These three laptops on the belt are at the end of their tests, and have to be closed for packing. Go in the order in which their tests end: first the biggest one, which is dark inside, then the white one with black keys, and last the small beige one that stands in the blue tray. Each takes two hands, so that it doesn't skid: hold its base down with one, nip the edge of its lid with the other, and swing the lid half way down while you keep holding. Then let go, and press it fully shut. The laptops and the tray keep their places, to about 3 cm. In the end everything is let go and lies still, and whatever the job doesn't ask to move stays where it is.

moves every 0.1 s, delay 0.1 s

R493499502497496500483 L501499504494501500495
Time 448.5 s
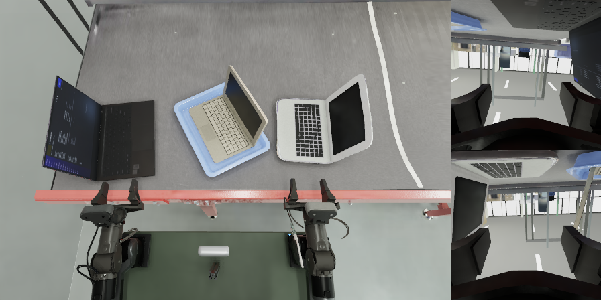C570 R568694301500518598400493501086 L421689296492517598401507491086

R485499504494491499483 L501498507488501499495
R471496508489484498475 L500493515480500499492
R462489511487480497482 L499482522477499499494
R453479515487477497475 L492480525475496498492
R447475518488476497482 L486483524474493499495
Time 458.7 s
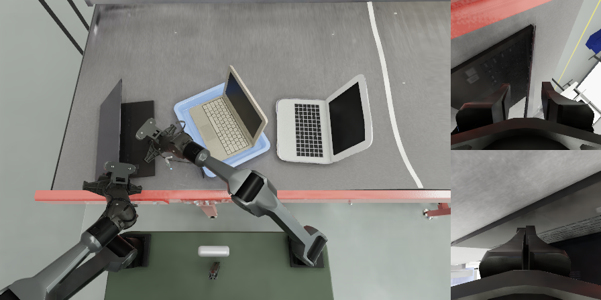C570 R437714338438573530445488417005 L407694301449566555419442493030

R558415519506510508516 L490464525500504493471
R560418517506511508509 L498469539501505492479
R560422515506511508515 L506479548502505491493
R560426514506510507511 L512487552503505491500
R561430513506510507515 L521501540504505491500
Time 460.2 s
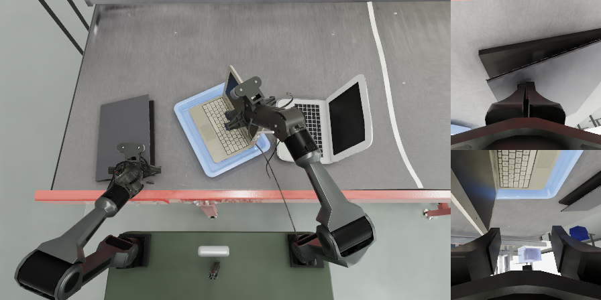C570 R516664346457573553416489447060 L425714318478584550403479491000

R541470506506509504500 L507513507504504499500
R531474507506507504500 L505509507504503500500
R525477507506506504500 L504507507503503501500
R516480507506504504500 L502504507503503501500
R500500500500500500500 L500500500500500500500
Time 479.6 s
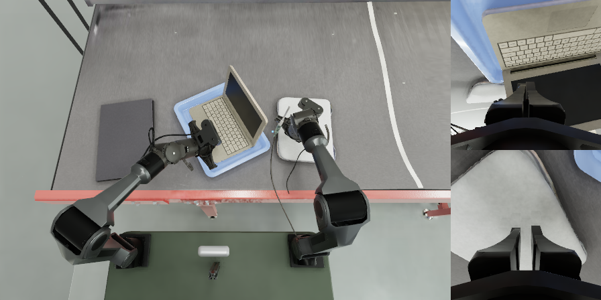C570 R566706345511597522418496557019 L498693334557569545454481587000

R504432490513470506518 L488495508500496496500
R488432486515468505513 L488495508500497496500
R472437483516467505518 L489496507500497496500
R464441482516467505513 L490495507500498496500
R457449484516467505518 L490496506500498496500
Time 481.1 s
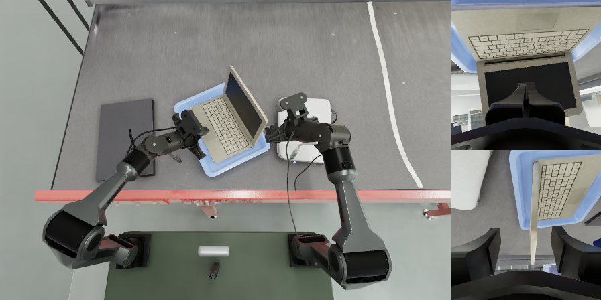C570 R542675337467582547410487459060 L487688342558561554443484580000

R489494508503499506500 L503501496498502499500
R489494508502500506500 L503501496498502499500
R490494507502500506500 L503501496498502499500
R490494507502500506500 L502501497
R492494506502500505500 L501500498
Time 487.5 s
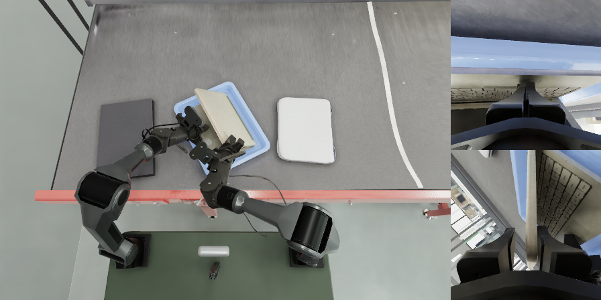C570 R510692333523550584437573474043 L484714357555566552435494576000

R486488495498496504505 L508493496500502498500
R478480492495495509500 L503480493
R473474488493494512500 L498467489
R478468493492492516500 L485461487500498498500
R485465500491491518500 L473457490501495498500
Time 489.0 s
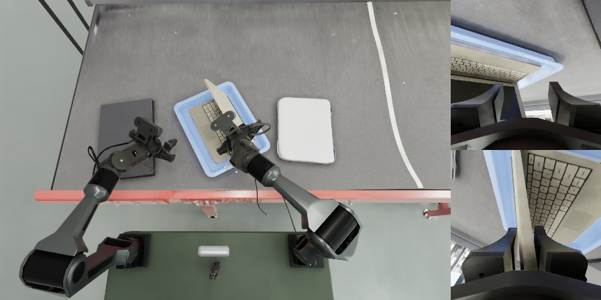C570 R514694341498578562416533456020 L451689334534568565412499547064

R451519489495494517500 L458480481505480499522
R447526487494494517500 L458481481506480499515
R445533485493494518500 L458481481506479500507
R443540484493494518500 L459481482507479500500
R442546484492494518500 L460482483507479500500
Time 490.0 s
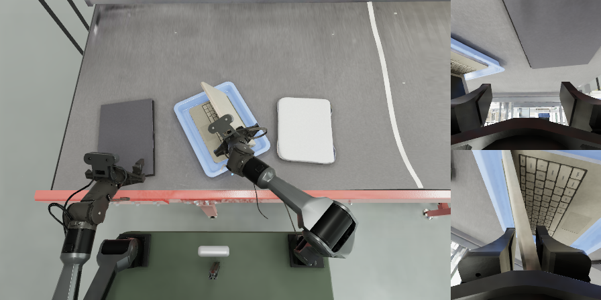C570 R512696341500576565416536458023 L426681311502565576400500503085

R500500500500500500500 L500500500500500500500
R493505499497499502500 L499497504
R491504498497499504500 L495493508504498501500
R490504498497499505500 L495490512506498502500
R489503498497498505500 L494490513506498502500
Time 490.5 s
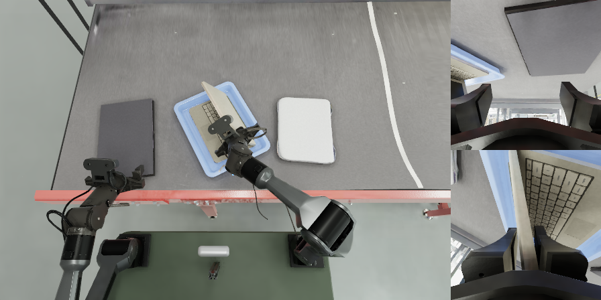C570 R514696341503575566418539459020 L427684307504568573400502504085

R489503498498498506500 L495490513506498502500
R489503498498498506500 L495489514506499502500
R489503498498498506500 L495490513506499501500
R490503498498499505500 L496491511505499501500
R490503498498499505500 L498492508504499501500
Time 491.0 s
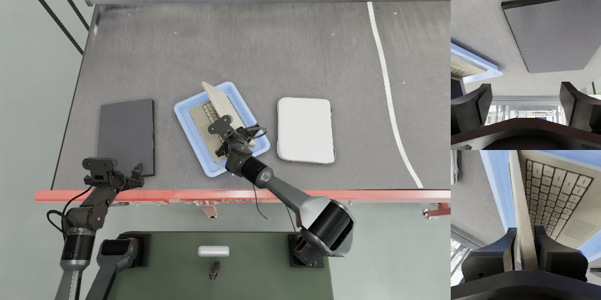C570 R514696341503576565418539458020 L426682309502566575400500503085

R490503498498499505500 L499494505
R491502498499499505500 L500497503
R491502499499499505500
R491502499499499504500
R491502499500499504500
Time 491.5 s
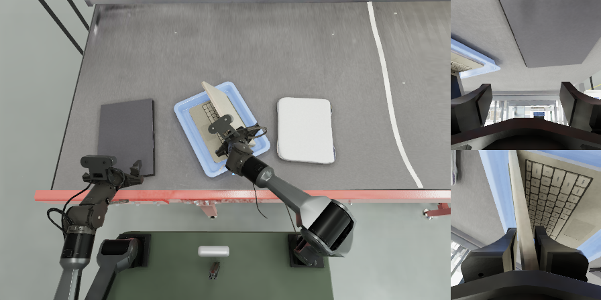C570 R514696341503577564418538458021 L425681310501564577400500502085

R491502499500499504500
R491502499500499504500
R491502499500499504500
R491502499500499504500
R491502498500499504500
R491502499500499504500
R491502499500499504500
R491501498500499503525 L511502510500506499483
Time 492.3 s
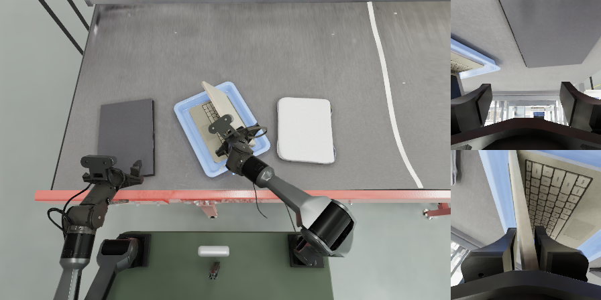C570 R514697341503577564418538458021 L425681310501564577400500502085

R491500497501499503525 L523504520500512499483
R494496498503498500513 L540506533500521500475
R495494498504496497500 L552507541500525500482
R496492498505495496500 L558508545500527500475
R496490499505495495500 L560508545501527500482
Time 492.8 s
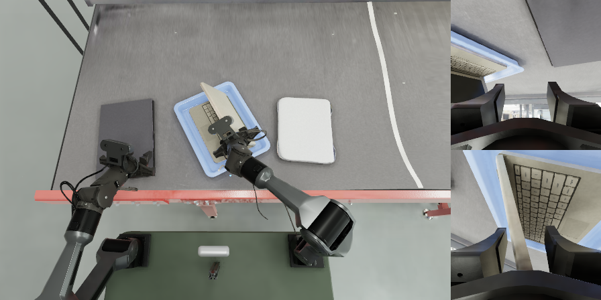C570 R512699339501578563414533460045 L441686324522567571404500529043

R496488498506496494500 L562509542501526500475
R496485498507496494500 L563508539502526499482
R496483498507495494500 L564509536503525498475
R497482498508495494500 L565509533504525498482
R497481498508496494500 L562509528505523497500
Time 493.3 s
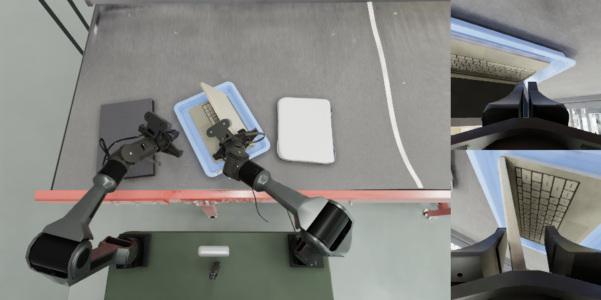C570 R512699338504576565416538461045 L466695344543567560420498560000

R498479497508496494500 L558507522504522496500
R498478497509496494500 L550504515504519496500
R498477497509496494500 L545501509504517495500
R498476498509496495500 L536499501503513494500
R498476498509496495500 L528498497502510492500
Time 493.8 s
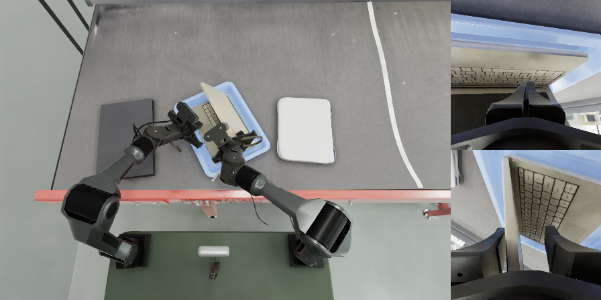C570 R512697336507573568419544462045 L481707356552567553434493575000

R499476498509496495500 L523494495502507492500
R499476498509496495500 L521490496502506491500
R499476498508496495500 L520485494502506491500
R499477499508496495500 L519482491502506491500
R500478500507497496492 L517482488501506492500
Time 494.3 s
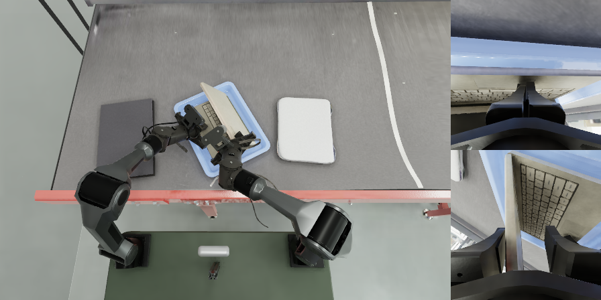C570 R511696334508571570421547462045 L483714358552567553434493575000

R500479501507497496492 L515486486500506493500
R499480501507497497481 L513489485499506493500
R497481501506496498485 L512492484498506494500
R495482499506496497480 L512492483497506494500
R494487498506496496486 L512491483497506494500
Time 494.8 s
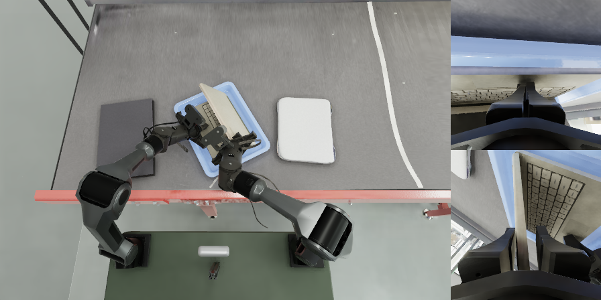C570 R512693335510568573422551463016 L484714358552567553434491575000

R493492499506497495493 L512491484497506494500
R490496497505498496500 L512491483497506493500
R488498495506498496500 L512491483497506493500
R486500494506498495500 L512491484498506494500
R485501494507497495500 L512492484498506494500
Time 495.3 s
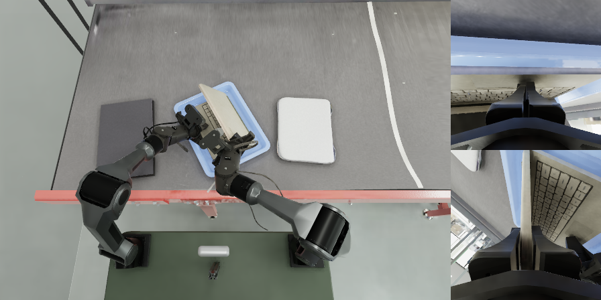C570 R512693335515562577428560465012 L484714358552567553434492575000

R484501494507497494500 L512492484498506494500
R485501494507497495500 L512492487498506494500
R485501494506497495500 L511493491499505495500
R487500495505497496500 L509493494500503497500
R488499495505497497500 L506493498
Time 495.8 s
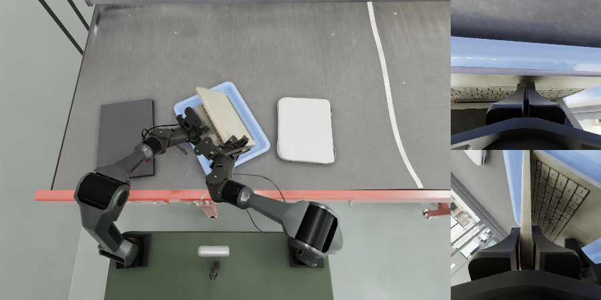C570 R510695334519556580434568468012 L485714354557566549437496578000

R489498496504497499500 L504494500
R490497496503498500500 L503494502
R491496496502498500500 L501494504
R491496496502498500500 L499494505
R491496496502498500500 L498495505
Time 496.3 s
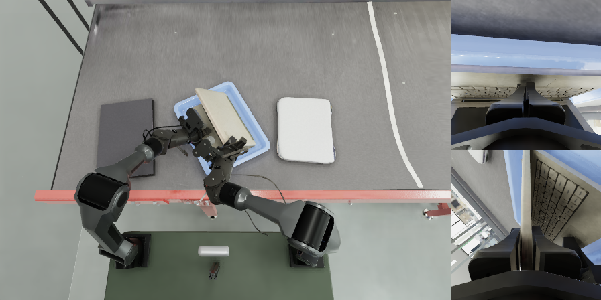C570 R509695333520555581436570469012 L487714353558566548439497579000

R491496497 L498495505
R492495497 L498495505
R493495498 L498496504
R494495499 L498498503
R494495499 L498500502
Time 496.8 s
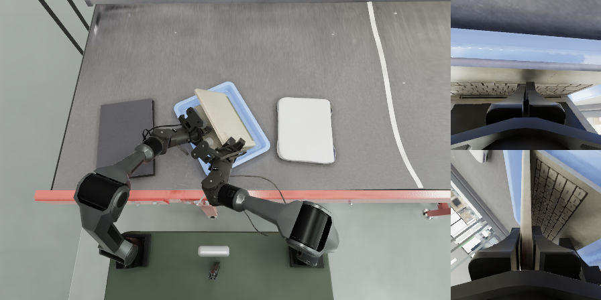C570 R509696333520554582436571469012 L487713354558565548438497579000

R495495500 L498500502
R496495500 L498500502
R496496501
R497496501
R498496501
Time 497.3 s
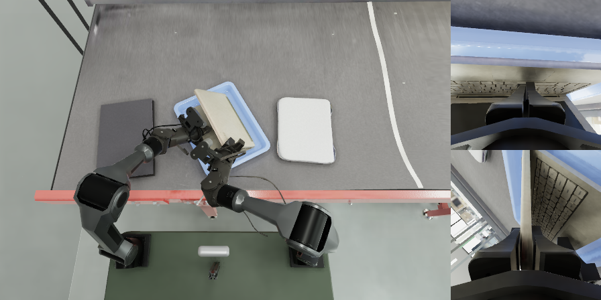C570 R508695332520554582436570469012 L487713354558565549438497578000

R499497501
R499497501
R500497501
R500497501
R500498501
R500498501
R500498501
R500498501
R500498501
R500498501
R500498501
R500498501
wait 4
R500498500501500500531
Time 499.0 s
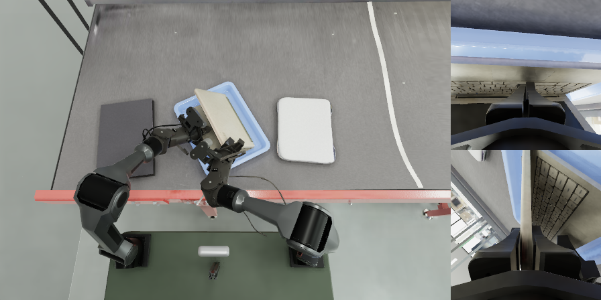C570 R508695332519554582435570469012 L487713354558565549438497578000

R499498499500500500531
R502497495498504500518 L502492501501500498500
R506502491495508500500 L503484502503501496500
R504499486491509503500 L498473498502500497500
R502498483488509505500 L493464493
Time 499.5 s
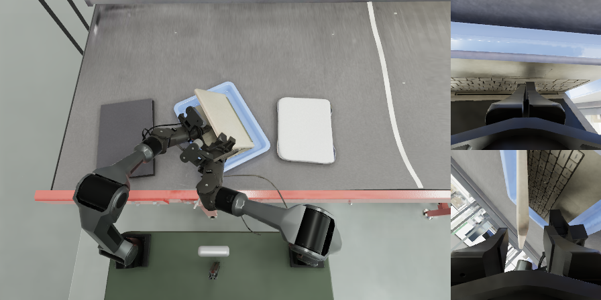C570 R497687330506553584435566463042 L487709355558564551437496578000

R503497483485509507500 L483468488500498499500
R505498485483508509500 L475476486499497500500
R511498490484507508491 L466484482497493500514
R515499494484506507491 L461487480496491500514
R523501502487507503481 L461488479496489500524
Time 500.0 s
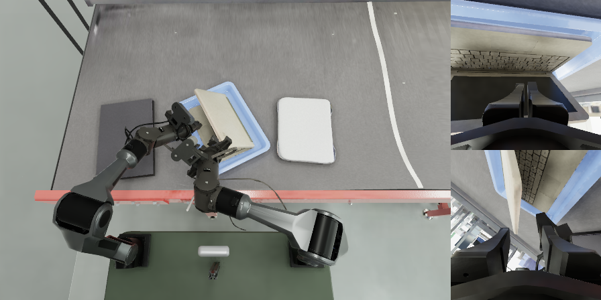C570 R492676323496564576426550454034 L476696350556563555432496573013

R528503509490507501485 L462489480496488501516
R533509517492507498493 L464492480497487501522
R534514522494506498500 L465495481497487501515
R532525526493505499500 L466497482497486500521
R528535527492504501500 L467497484497485500515
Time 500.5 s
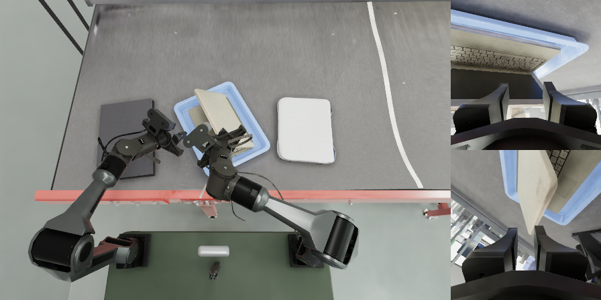C570 R503670330498566575425549456019 L462688341547563562422497562050

R522547524490504502500 L467499485497484500521
R517554520489504504500 L467500485498484501515
R508557512487503506500 L467501486498484501521
R502559507486503508500 L466500488499484501515
R490560497485504510500 L466500488500484500507
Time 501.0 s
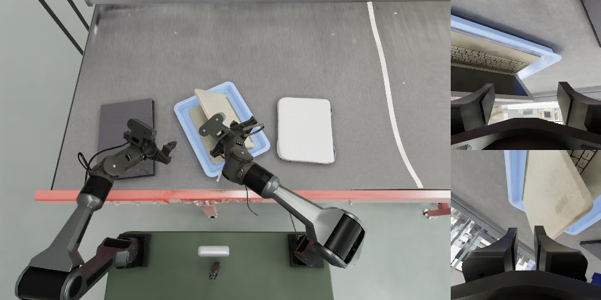C570 R508679338494569572423543453019 L450684332535565568412499547084

R482561490483505512500 L467501488500484500500
R480559486482506513500 L468501489501484500500
R480557486482506513500 L468501490501483501500
R482557486483506512500 L468501490502483501500
R482559485483506512500 L468500490502483501500
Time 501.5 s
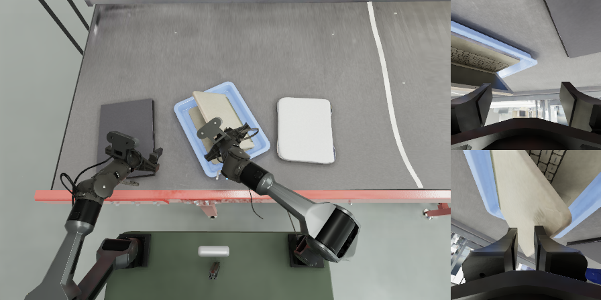C570 R501691336485574565420530448019 L439681322522564574404499529085

R485560485484507510500 L468500490503484500500
R489559486485507509500 L469498491503484500500
R493555488486507507500 L470498493503485501500
R497552491487507506500 L472498494503485501500
R501547492489507504500 L475499496503487502500
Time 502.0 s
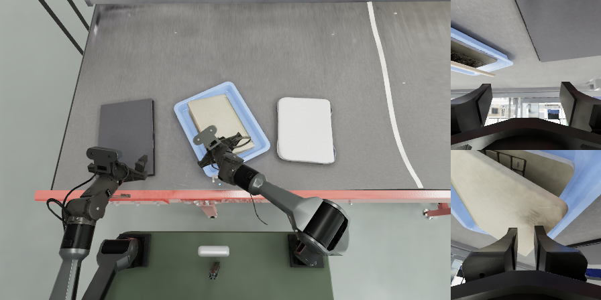C570 R494703332479578560418519446019 L429678313507562578400500509085

R503544493490508503500 L478499499503489502500
R505542493490508502500 L481500502503491502500
R507540494490508502500 L484500505503493502500
R508538494490508502500 L488501507502495502500
R509536494490508502500 L490500509502496502500
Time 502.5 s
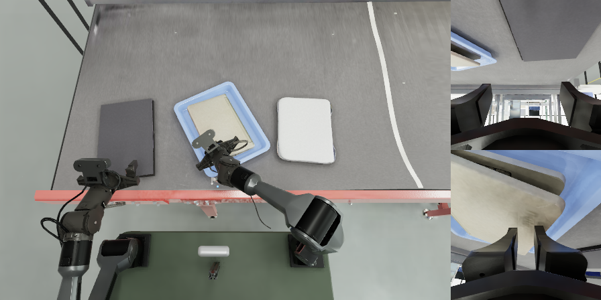C570 R493708332478577559418518446019 L423677308498561580400501497085

R510533494490508502500 L492501512502497502500
R511531494490508501500 L493501514502498503500
R511530494490509501500 L494501515502499503500
R512529494490509501500 L495501515503500503500
R512529494490509501500 L496501515503500503500
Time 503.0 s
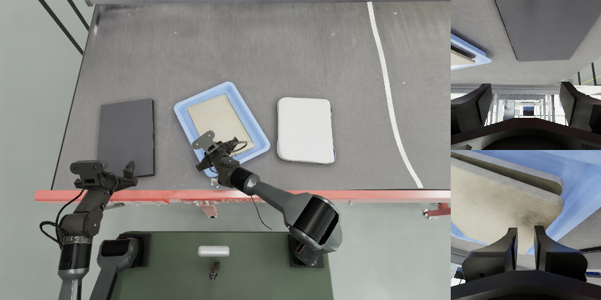C570 R492709332477577559418518446019 L422677307496561579400501494085

R512529495490509501500 L497501515503500503500
R510524495491507501500 L497499514503500502500
R508516497493506501500 L498498512503500502500
R507513497495504500500 L499496508503501501500
R507512497496503498500 L500496505
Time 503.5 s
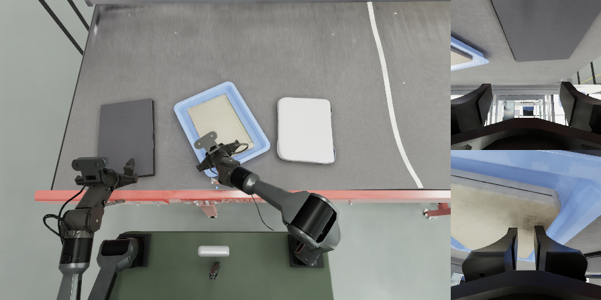C570 R493713331478580556415512449019 L421678310495560580400499494085

R507512497497502498500 L500498502
R507512497497502497500
R506511497497502497500
R506511497497501497500
R506511497497501497500
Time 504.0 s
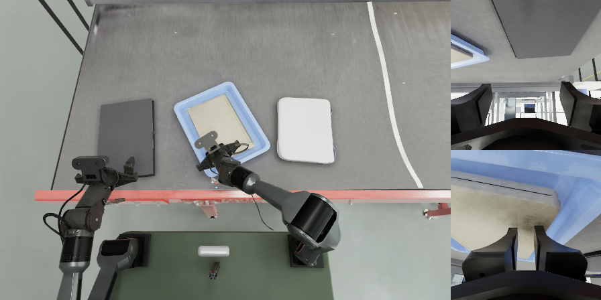C570 R493713331478580556414511450019 L421677311495559580400498495085

R506511497498501497500
R506511497498501497500
R506511497498501497500
R506511497498500496500
R506511497498500496500
R506511497498500496500
R506511497498500497500
R497491498499500501500
R489472498500499506500 L500499500
R503466496500501506513
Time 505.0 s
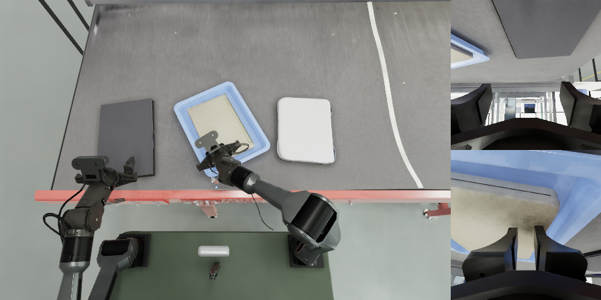C570 R493713330478581554414509451019 L421677311495559580400499495085

R517461495502503507513
R538453496505505509520
R554452495505507509514
R563454493506508509520
R565458492507509509515
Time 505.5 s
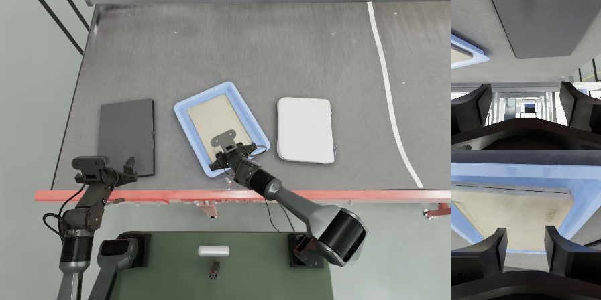C570 R510701326478580556409503459052 L421677311495559580400499495085

R566463491508510508520
R566466490509510508514
R566468489510511507520
R566470488511512506515 L500500500
R560473488512513504507
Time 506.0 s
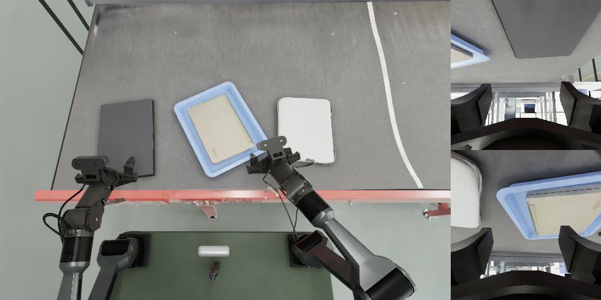C570 R541691320483574565403497478085 L421677311495559580400499495085

R555475488512513503500
R545477491512512503500
R538479494511510502500
R527481498510508502500
R520483500509506501500
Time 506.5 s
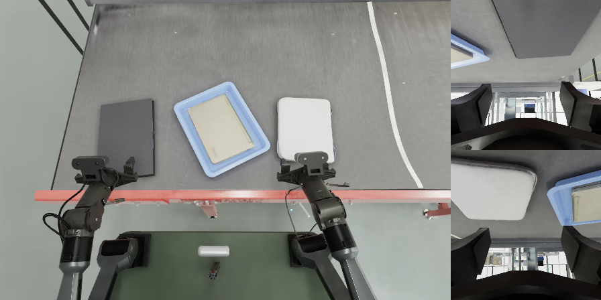C570 R562687313495567574400496497085 L421677311495559580400499495085

R512484503508504501500
R508485506507503501500
R502486508506501501500
R499486510506500501500
R498487510506499501500
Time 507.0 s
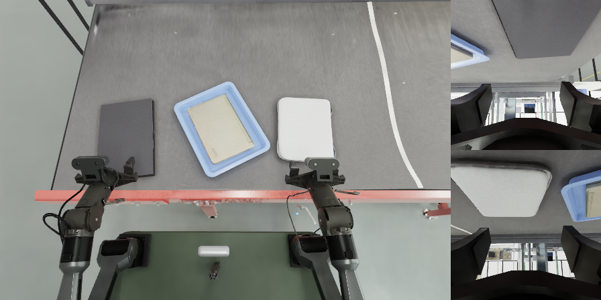C570 R566686311499565576400497501085 L421677311495559580400499495085

R498487510506499501500
R498486510506499501500
R497486511506500501500
R498487510505500501500
R499489509504500501500
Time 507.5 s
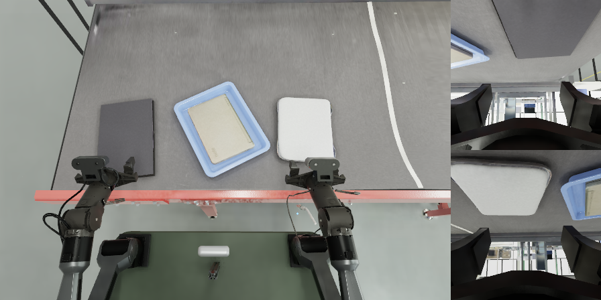C570 R566685312498563578400495501085 L421677311495559580400499495085

R499493506
R500497503
hold
hold
hold
